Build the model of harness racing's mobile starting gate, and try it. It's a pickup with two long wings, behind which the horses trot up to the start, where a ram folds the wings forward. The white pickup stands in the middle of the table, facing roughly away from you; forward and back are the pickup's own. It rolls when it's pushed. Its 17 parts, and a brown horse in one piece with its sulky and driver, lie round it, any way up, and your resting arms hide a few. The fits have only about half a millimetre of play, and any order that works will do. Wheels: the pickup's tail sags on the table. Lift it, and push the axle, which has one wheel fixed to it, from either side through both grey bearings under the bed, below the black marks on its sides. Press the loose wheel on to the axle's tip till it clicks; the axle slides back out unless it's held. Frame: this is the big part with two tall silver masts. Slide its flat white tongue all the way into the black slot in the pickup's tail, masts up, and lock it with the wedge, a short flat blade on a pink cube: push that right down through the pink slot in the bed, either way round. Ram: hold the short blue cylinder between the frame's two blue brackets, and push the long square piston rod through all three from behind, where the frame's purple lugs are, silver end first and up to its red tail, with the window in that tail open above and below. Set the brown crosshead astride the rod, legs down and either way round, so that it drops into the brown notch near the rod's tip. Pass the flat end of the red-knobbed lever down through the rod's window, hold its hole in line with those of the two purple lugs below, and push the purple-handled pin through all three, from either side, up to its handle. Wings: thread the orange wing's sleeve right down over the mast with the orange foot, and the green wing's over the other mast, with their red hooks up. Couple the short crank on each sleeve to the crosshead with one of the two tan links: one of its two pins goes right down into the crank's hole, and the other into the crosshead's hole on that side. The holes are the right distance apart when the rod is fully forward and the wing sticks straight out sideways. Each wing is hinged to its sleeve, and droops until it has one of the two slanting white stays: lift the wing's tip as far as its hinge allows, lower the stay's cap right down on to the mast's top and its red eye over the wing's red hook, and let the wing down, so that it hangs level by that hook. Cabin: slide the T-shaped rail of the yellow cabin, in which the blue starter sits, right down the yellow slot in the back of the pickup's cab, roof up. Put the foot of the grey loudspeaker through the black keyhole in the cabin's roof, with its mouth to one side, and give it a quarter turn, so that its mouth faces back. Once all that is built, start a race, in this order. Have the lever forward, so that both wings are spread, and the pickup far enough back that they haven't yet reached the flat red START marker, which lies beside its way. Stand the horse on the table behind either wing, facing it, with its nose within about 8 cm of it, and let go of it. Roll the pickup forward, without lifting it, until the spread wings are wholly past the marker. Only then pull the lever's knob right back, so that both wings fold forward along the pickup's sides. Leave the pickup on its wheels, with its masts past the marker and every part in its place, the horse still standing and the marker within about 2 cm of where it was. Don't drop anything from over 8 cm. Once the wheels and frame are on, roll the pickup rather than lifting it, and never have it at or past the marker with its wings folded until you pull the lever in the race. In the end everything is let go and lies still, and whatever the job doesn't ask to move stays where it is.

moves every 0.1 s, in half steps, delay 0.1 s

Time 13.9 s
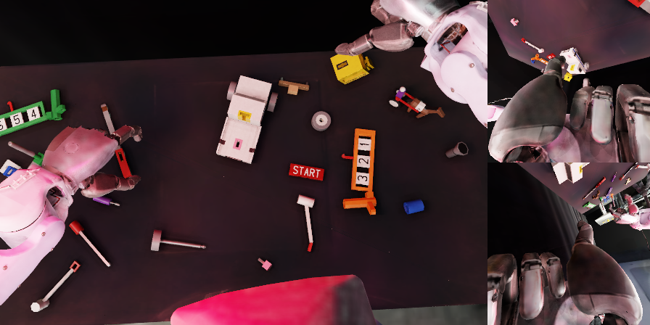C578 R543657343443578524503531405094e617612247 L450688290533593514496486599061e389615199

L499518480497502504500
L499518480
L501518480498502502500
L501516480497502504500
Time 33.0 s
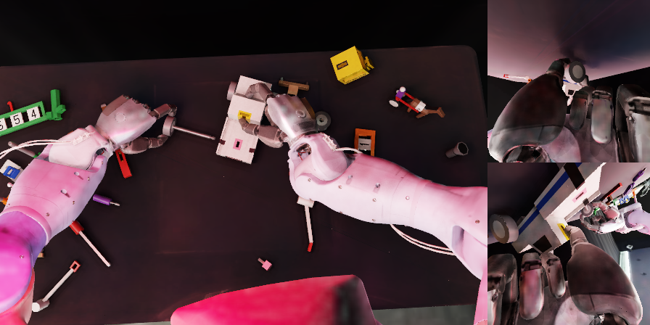C578 R504718325435567536474524407045e594654255 L457730319541587526526462589041e415645236

R502498502496500501490
R501496504492500501490
R501496504490500503490
R501496504490500503490
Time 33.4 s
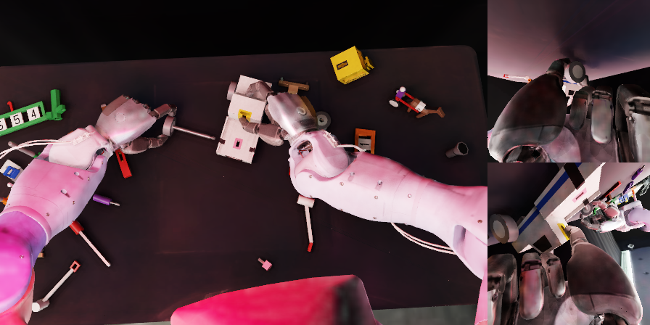C578 R504718326435568533474520406045e594654255 L457730319541587526526462589041e415645236

R501496504492500503490
R501496504492500503490
R502498502494500501490
hold
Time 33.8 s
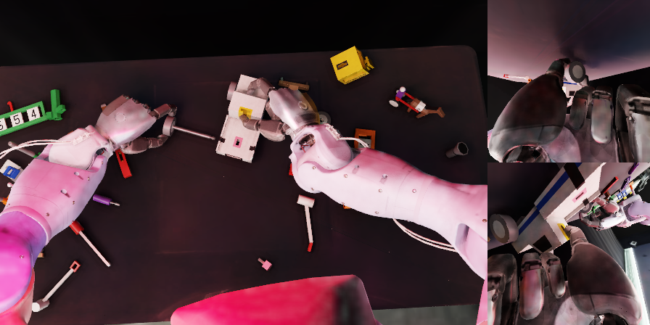C578 R504717326433569529473514405045e595653255 L457730319541587526526462589041e415645236

hold
hold
L500500498
L503502496498500500490
L502504498
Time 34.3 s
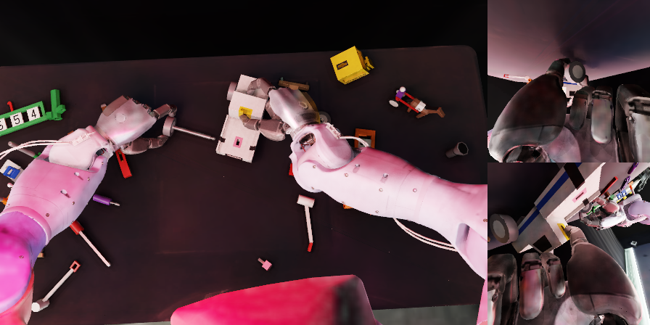C578 R504717326433569528473513405045e595653255 L457730319541587525526462589041e415645236

L504504499496502499490
L507504495
L506502497498502502490
L504502497
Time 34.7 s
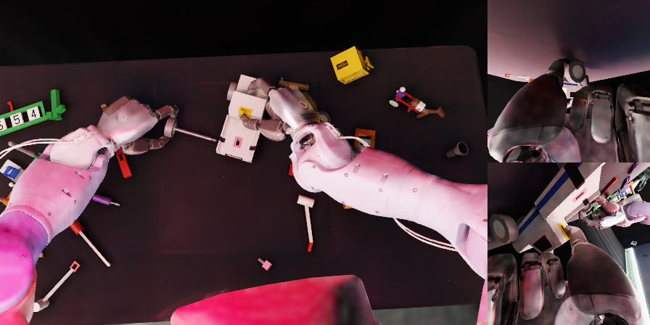C578 R504717326433569528473513405045e595653255 L457731319541588523527464589041e416645236

L504498499
L504498499
L504500501
L504500499
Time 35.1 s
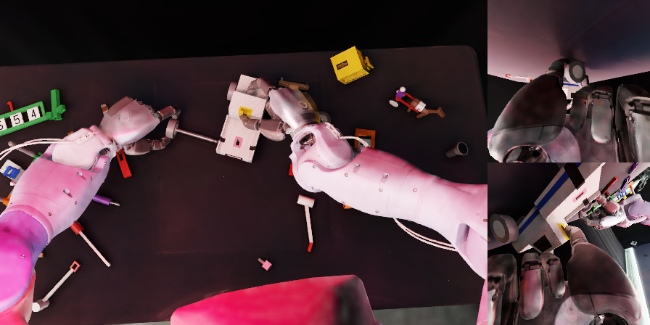C578 R504717326433569528473513405045e595653255 L458731318541588523527465590041e415645236

L504500499
L504500501
L504498501
L506498499
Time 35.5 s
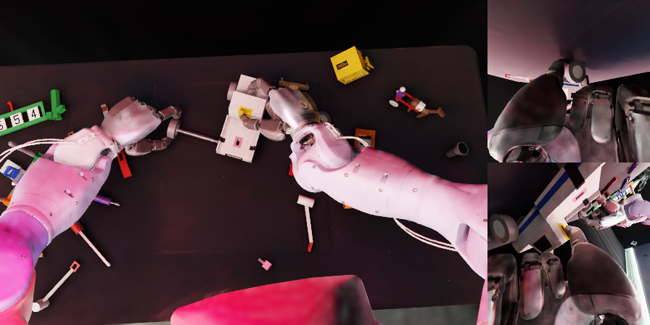C578 R504717326433569528473513405045e595653255 L459731318541588523527465590041e415645236

L506500499
L506500497
L508500497
L508500497
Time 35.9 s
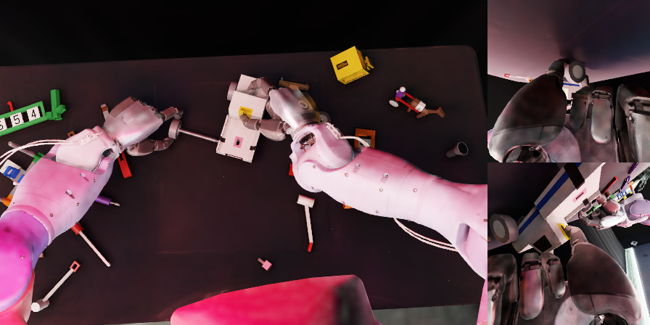C578 R504717326433569528473513405045e595653255 L460731318541588523527465590041e415644236

L508500497
L508500497
L508500497
L508500497
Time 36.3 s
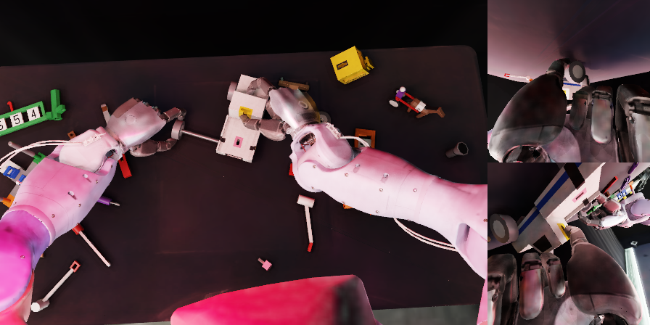C578 R504717326433569528473513405045e595653255 L462731317541588523527465590041e415644236

L506500497
L506500497
L506500497
L508500497
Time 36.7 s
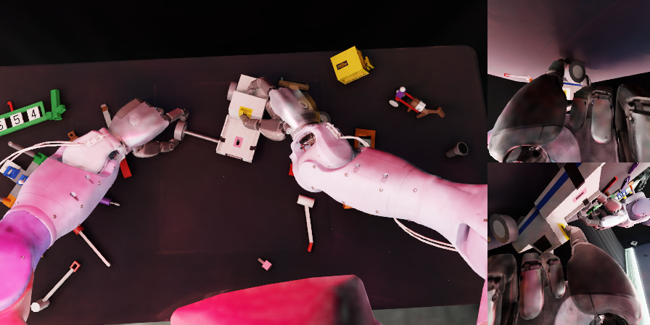C578 R504717326433569528473513405045e595653255 L463731317541588523527465590041e415644237

L508500497
L506500497
L506500497
L508500497
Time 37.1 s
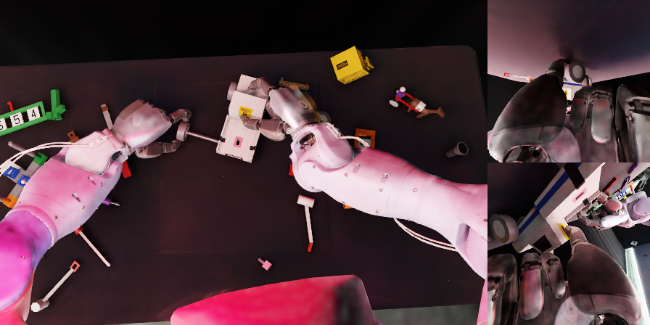C578 R504717326433569528473513405045e595653255 L464731317541588523527465590041e415644237

L508500497
L506500497
L506500497
L508500497
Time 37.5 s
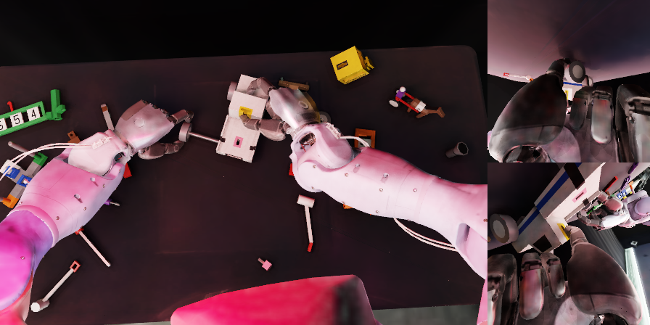C578 R504717326433569528473513405045e595653255 L466731316541588523527465590041e415643237

L508500497
L508500497
L508500497
L508500497
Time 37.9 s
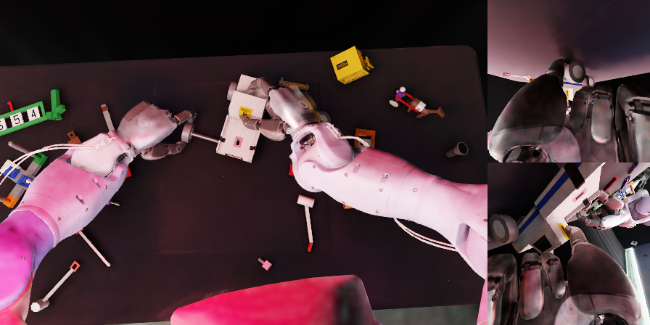C578 R504717326433569528473513405045e595653255 L467731316541588523527465590041e415643237

L508500497
L508500497
L508500497
L508500497
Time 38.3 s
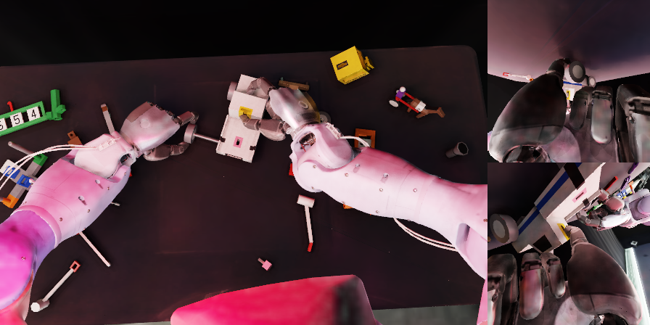C578 R504717326433569528473513405045e595653255 L469731315541588523527465590041e415643237

L506500497
L506500497
L508500497
L508500497
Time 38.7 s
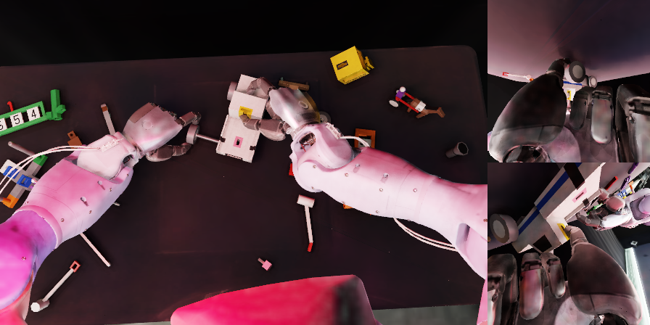C578 R504717326433569528473513405045e595653255 L470731315541588523527465590041e415643237

L508500497
L508500497
L508500497
L508500497
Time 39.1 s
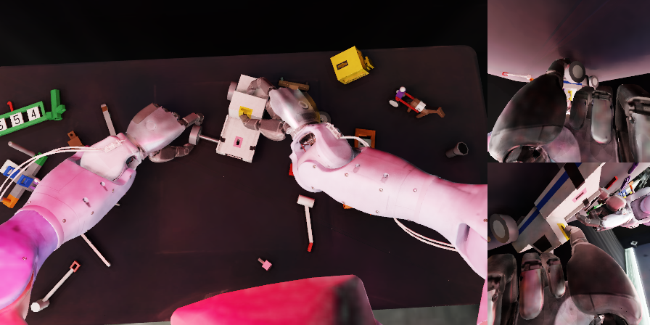C578 R504717326433569528473513405045e595653255 L471731315541588523527465590041e415643237

L508500497
L508500497
L506500497
L506500497
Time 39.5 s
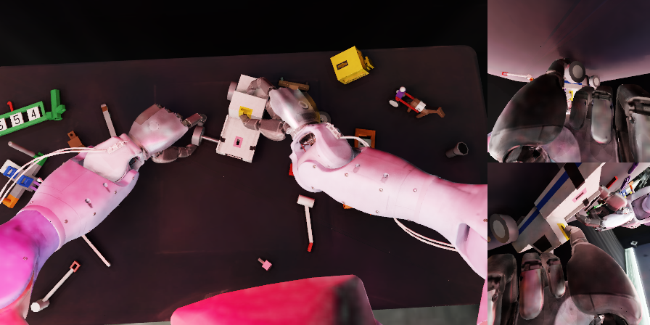C578 R504717326433569528473513405045e595653255 L473731314541588523527465590041e416642238

L508500497
L508500497
L508500497
L508500497
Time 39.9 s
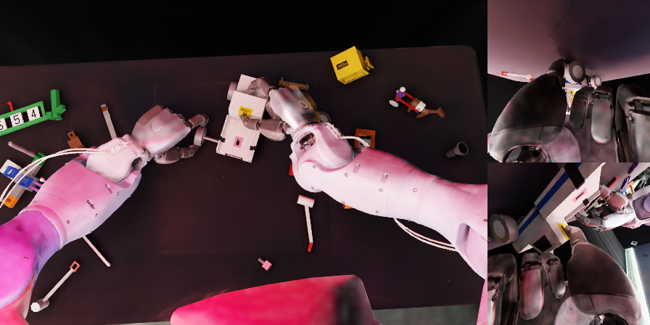C578 R504717326433569528473513405045e595653255 L474731314541588523527465590041e416642238

L506500497
L504500499
L504500499
L506500499
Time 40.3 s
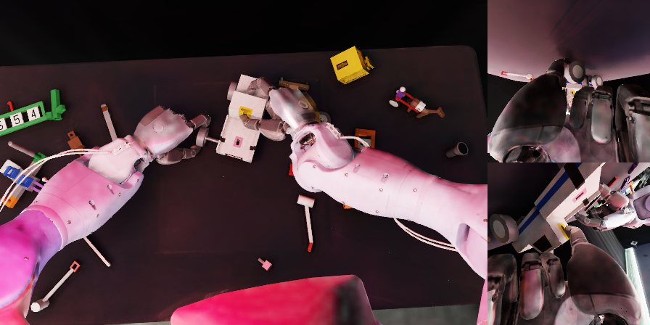C578 R504717326433569528473513405045e595653255 L475731313541588523527464590041e416642238

L506500499
L504500497
L506500497
L506498497
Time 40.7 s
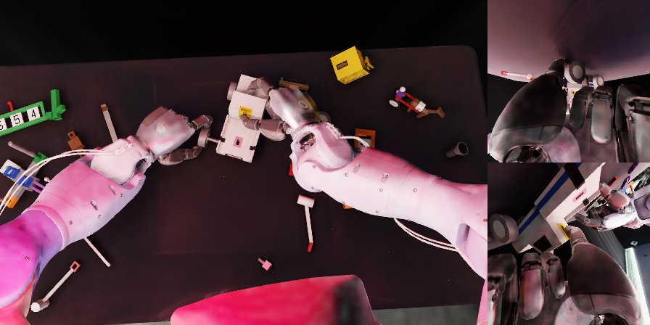C578 R504717326433569528473513405045e595653255 L476731313541588523527464590041e416642238

L508500497
L506500497
L506500499
L506500499
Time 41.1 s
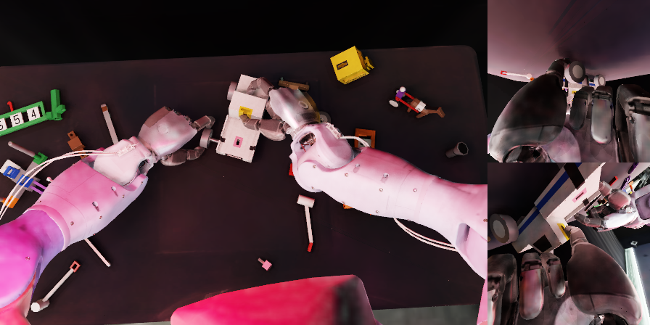C578 R504717326433569528473513405045e595653255 L477731313541588523527465590041e416642238

L508500497
L508500497
L511500495
L509500495
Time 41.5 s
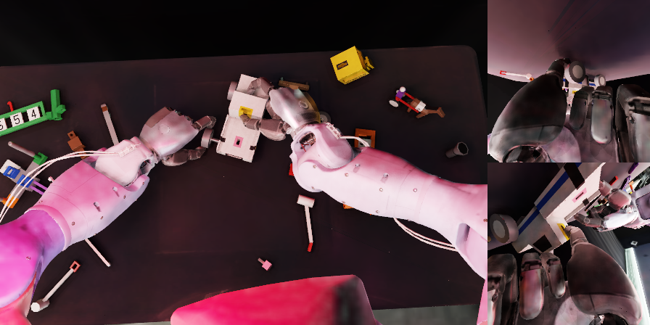C578 R504717326433569528473513405045e595653255 L478731313541588523526464590041e416642238

L506500497
L506500497
L508500497
L508500497
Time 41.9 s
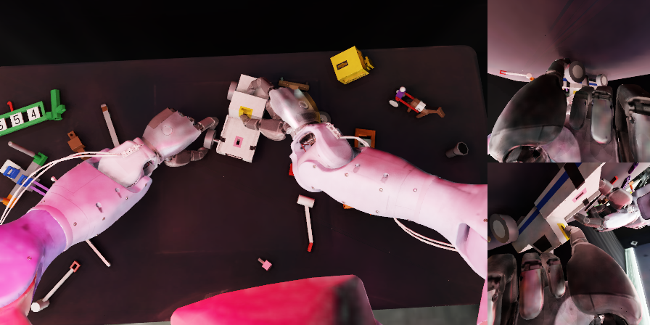C578 R504717326433569528473513405045e595653255 L480731312541588523527464590041e417642239

L506500497
L506500497
L508500497
L508500497
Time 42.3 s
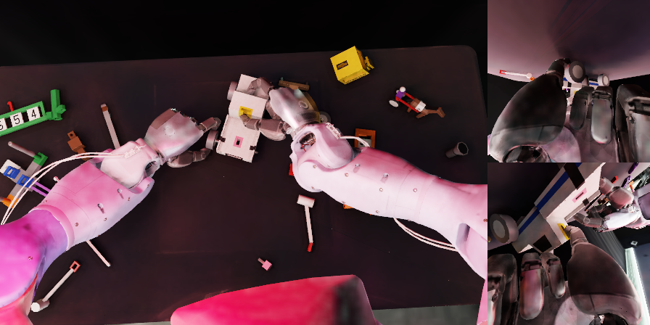C578 R504717326433569528473513405045e595653255 L481731312541588523527464590041e417642239

L508500497
L504500497
L504500497
L506500497
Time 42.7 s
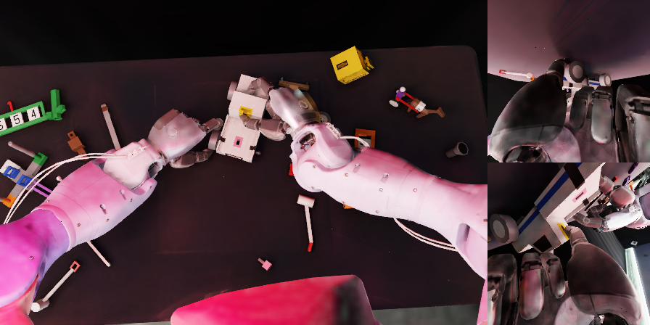C578 R504717326433569528473513405045e595653255 L482731311541588523527464590041e417642239

L506500497
L504500499
hold
hold
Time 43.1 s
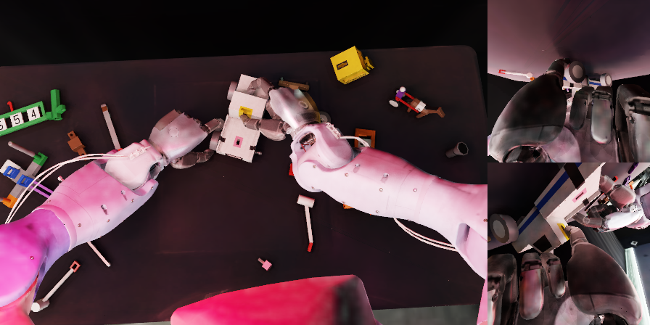C578 R504717326433569528473513405045e595653255 L483731311541588523527464590041e417642239

hold
hold
R500500500500500500514
R500500500500500500514
R500500500500500500514
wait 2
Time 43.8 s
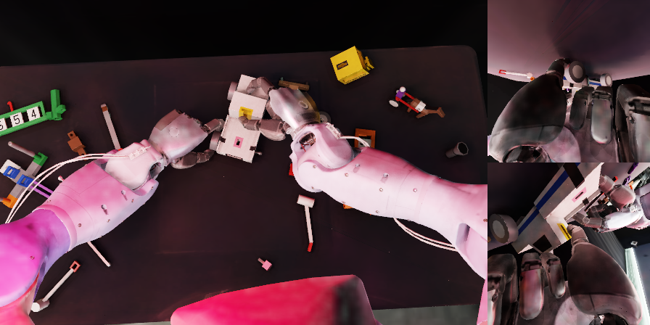C578 R504717326433569528473513405053e596653255 L483731311541588523527465590041e417642239

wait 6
R515470490501498494500
R531440480502496488500
R534458488505492480500
R529490494506488473500
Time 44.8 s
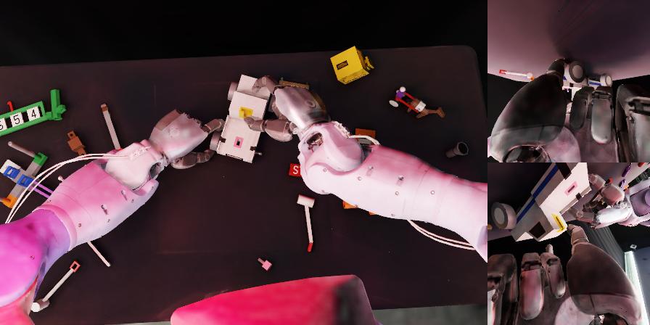C578 R508710324437573527477516404053e601647255 L483731311541588523527465590041e417642239

R527504497506488469500
R526506499506488467500
R524508499505486466500
R524508499506486467500e496464514
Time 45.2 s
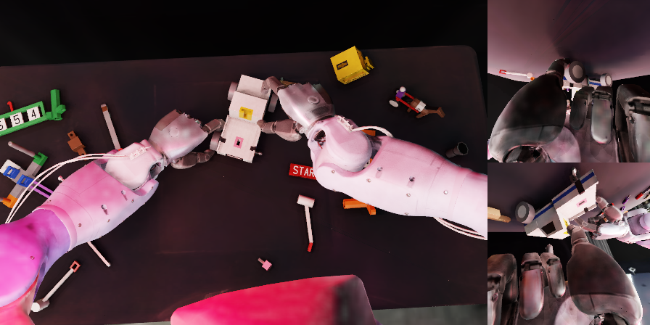C578 R514710323453585525491524403053e603641256 L483731311541588523527465590041e417642239

R525508497506488467505e494464513
R523508497506488467505
R522508499506486467500
R522508499505486466500
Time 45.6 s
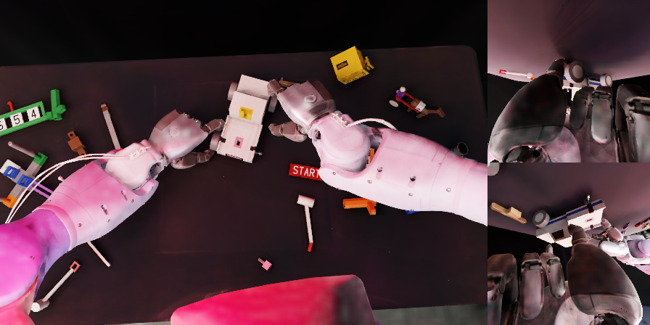C578 R519711323473593526507528404057e602634259 L483731311541588523527465590041e417642239

R524508499505488466500
R524508499506488467500
R522508499506486467500
R522508499506486467500
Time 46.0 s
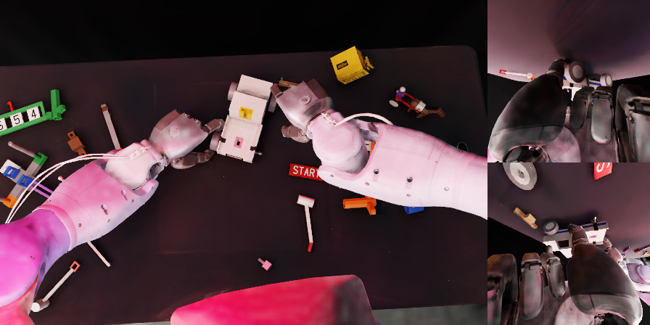C578 R524713323495596528523528407058e600630261 L483731311541588523527465590041e417642239

R522508499506488467500
R523508497506488467500
R523508497506486467500
R524508499506486467500
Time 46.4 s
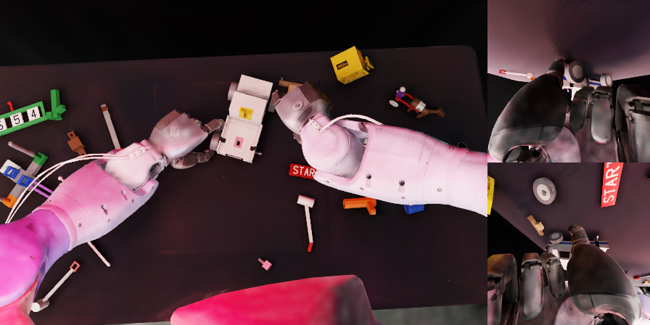C578 R529714322516593533539525411058e596627263 L483731311541588523527465590041e417642239

R524508499506488467500e491502505
R522508499504488468500e494508503
R512506498502492482500
R512504500504494484500
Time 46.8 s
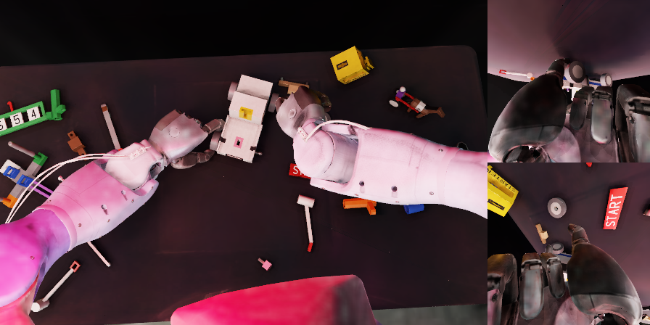C578 R534715322533586538552517416058e594626264 L483731311541588523527465590041e417642239

R518504500505492476500
R514504500503492478500
R512504500502492482500e500512500
R514504500502492482500e504518497
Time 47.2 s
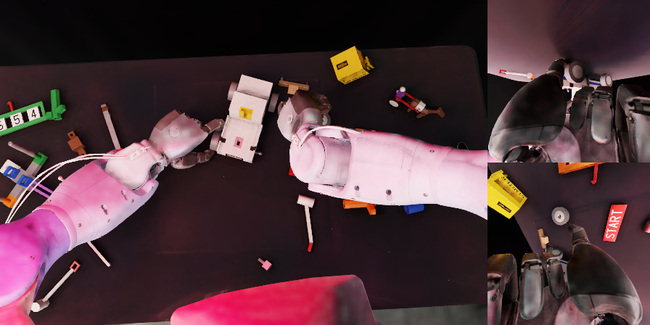C578 R536716322543580543559512420058e591625265 L483731311541588523527465590041e417642239

R514506498502494482500
R510504499504494484500
R510504501504496488500
R510504503501496490500e506518497
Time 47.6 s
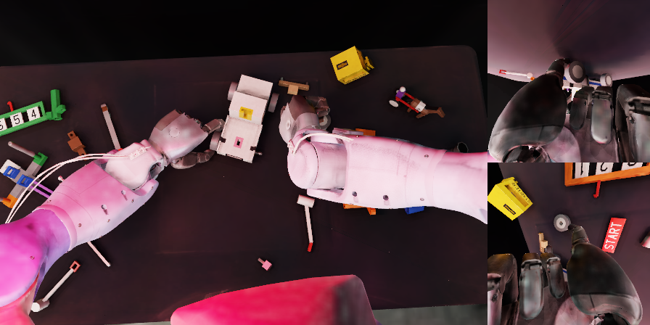C578 R539717322550573546563506423058e591628265 L483731311541588523527465590041e417642239

R508506503501496492500e509524493
R508508499501498492500
R506504501501498492500
R506504501501498492500
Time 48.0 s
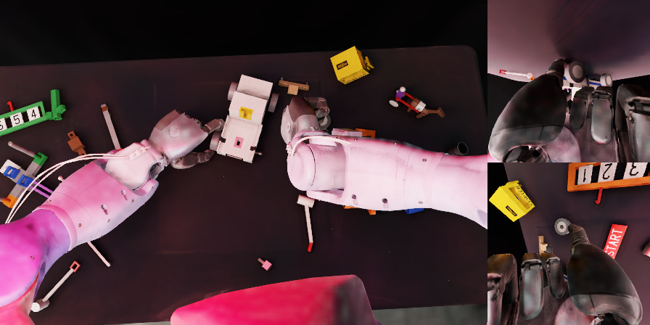C578 R540718322553570548565503424058e592631264 L483731311541588523527465590041e417642239

R506502501e511520493
R504502503502498498500e513524490
R506506501501500496500
R504506501
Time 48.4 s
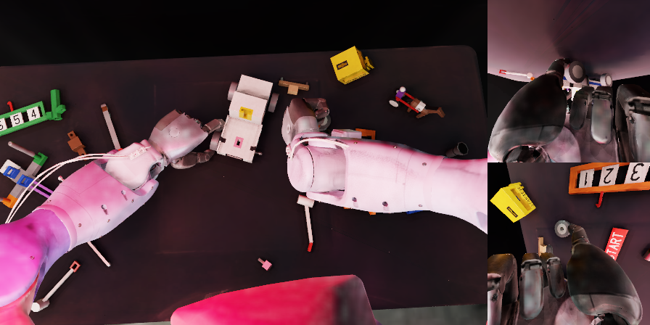C578 R541719322555568549566501425058e593633263 L483731311541588523527465590041e417642239

R504506501501498496500
R506506503
R504506503501498496500e505514495
R504506501e505514495
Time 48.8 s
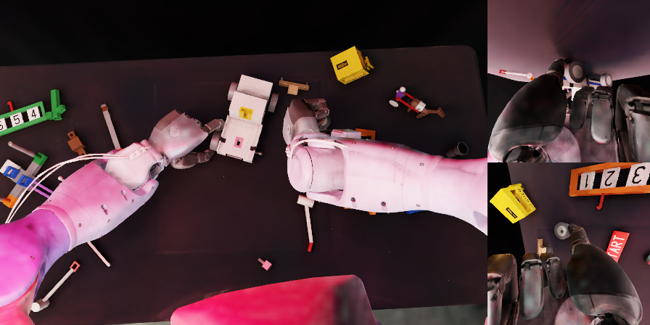C578 R541720322556566550567500426058e592634263 L483731311541588523527465590041e417642239

R506504501
hold
hold
hold
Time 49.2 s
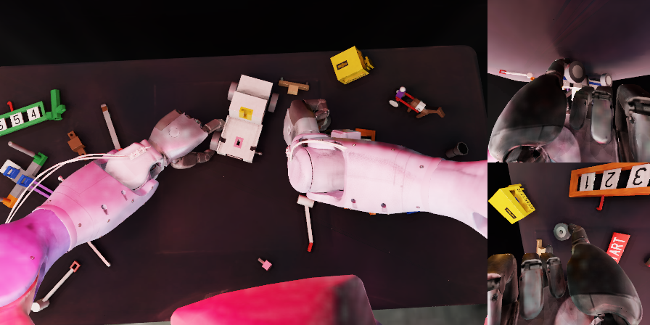C578 R542721322556566550567499426058e593635263 L483731311541588523527465590041e417642239

hold
R502502502
R502506502
R502508500
R502508502
R502506502
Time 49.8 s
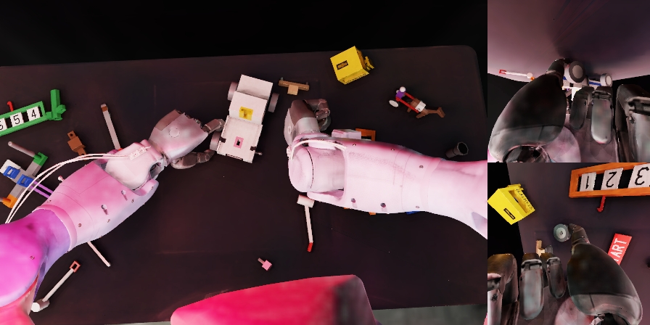C578 R543722323556566550567499426058e593636263 L483731311541588523527465590041e417642239

R502506500
R502506500
R502506502
R502508502
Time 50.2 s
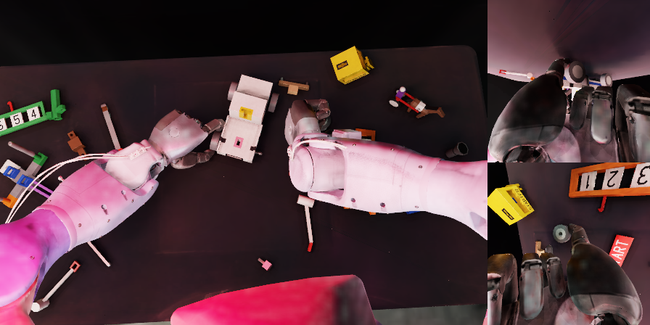C578 R543723323556566550567499426058e592636263 L483731311541588523527465590041e417642239

R502506502
R502506502
R502506502
R502508500
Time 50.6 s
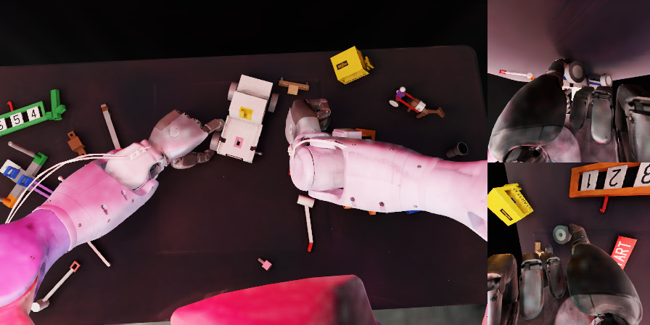C578 R543724324556566550567499426058e592637263 L483731311541588523527465590041e417642239

R502508500
R502506500
R502506502
R502506502
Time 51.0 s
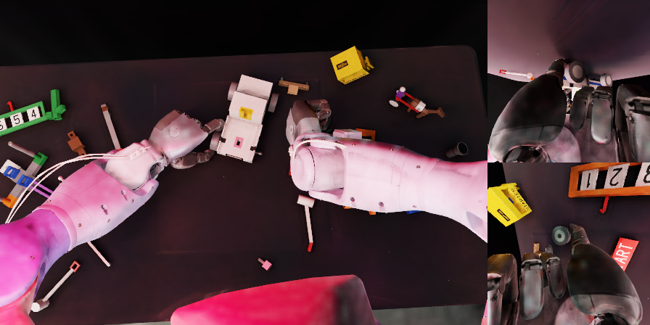C578 R544725324556566550567499426058e592637263 L483731311541588523527465590041e417642239

R502508502
R502508502
R502506500
R502506500
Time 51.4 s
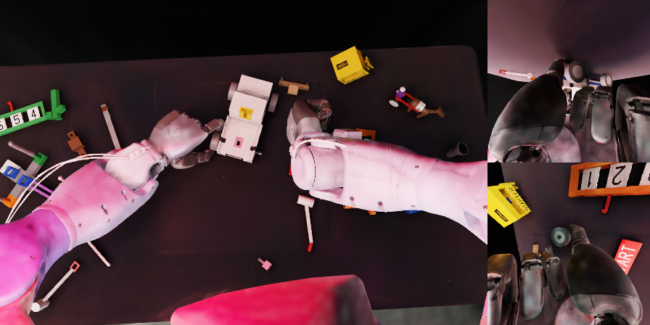C578 R544727324556566550567499426058e591638263 L483731311541588523527465590041e417642239

R502506502
R502506502
R502508502
R502506500
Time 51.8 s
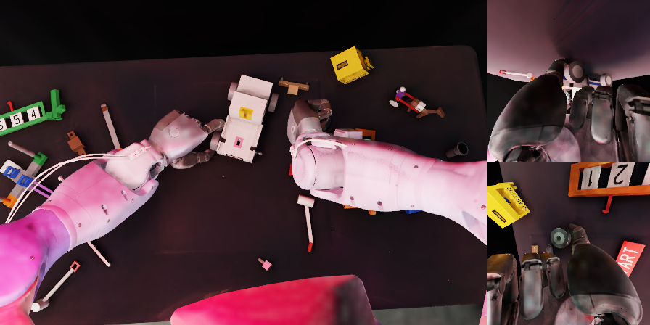C578 R545728325556566550567499426058e591639263 L483731311541588523527465590041e417642239

R502504500500500500491
R502504500500500500491
R500504502
R500504502
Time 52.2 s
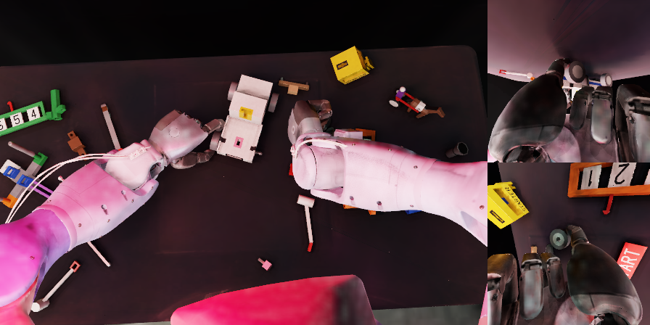C578 R545729325556566550567499426051e591639263 L483731311541588523527465590041e417642239

R500506500
R502506500
R502504500
R500504500
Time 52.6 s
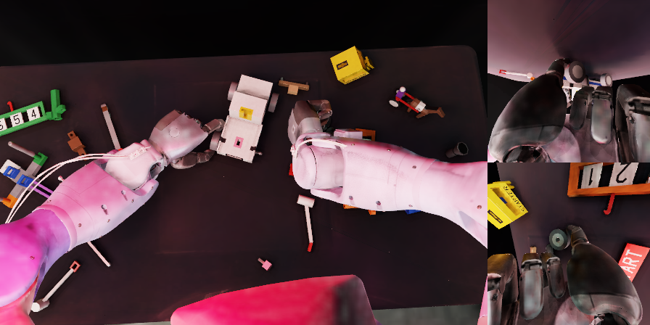C578 R545730325556566550567499426051e591639263 L483731311541588523527465590041e417642239

R500502500
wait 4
R500500500500500500460
R500498500500500500460
R500498500500500500462
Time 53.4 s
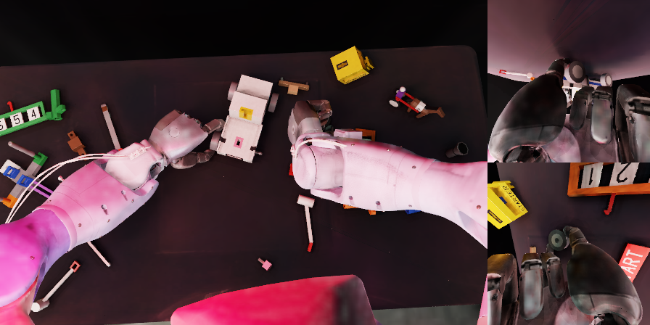C578 R545730325556566550567499426041e591640263 L483731311541588523527465590041e417642239

R500500500500500500462
R500500500500500500462
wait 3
R495472495499506510490
R489444490496510518490
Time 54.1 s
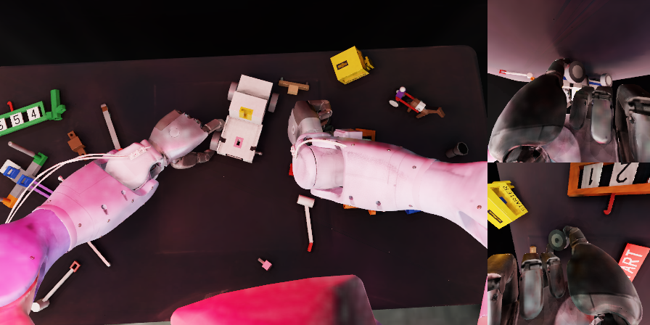C578 R545729325556567550567500426041e591639262 L483731311541588523527465590041e417642239

R487460490495514526490
R484488486494516531490
R482500481494516531490
R482500483494516531490
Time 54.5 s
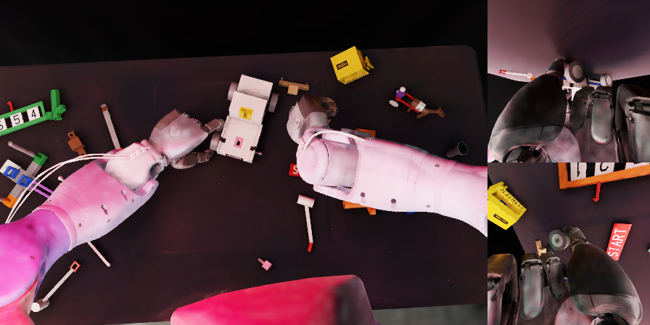C578 R542723322546579541558509419041e598638260 L483731311541588523527465590041e417642239

R482500483494518533490e530532474
R482500483494518533490e528536469
R484502482494518531490
R482502481494516531490
